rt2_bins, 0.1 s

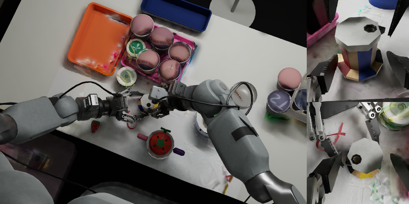R 377 146 69, -5 56 -83, 99 10 0, 70. L 368 158 19, 44 -73 -52, -85 -53 1, 68. Camera 141 41 1317, 19 7 -98, 36 -93 0

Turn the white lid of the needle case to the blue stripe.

0 129 127 128 128 128 128 180 128 128 128 128 128 129 183
